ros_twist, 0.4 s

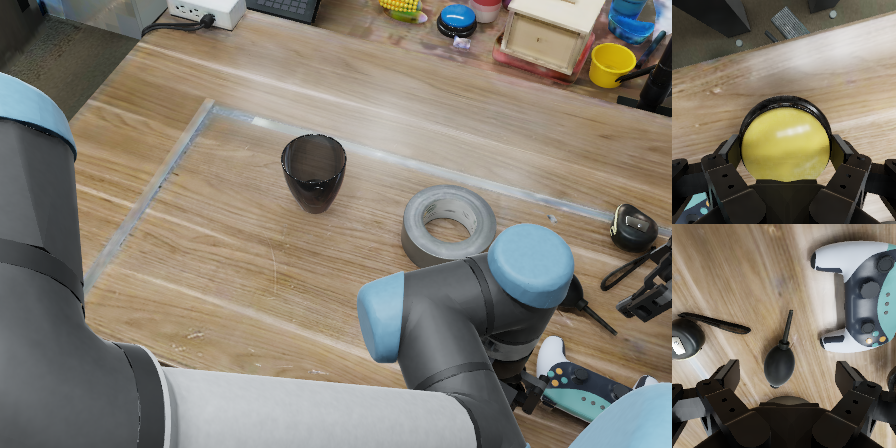R 565 -222 146, 11 24 -97, -95 32 -3, 85. L 399 -67 67, -1 1 -100, 26 97 0, 75. Camera 34 -19 870, 54 20 -81, 35 -94 0

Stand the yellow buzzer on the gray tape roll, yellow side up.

right_twist: {linear: {x: 0.000, y: 0.000, z: 0.000}, angular: {x: 0.00, y: 0.00, z: 0.00}}
right_gripper: {position: 0.085}
left_twist: {linear: {x: 0.000, y: 0.000, z: 0.009}, angular: {x: 0.00, y: 0.00, z: 0.00}}
left_gripper: {position: 0.035}
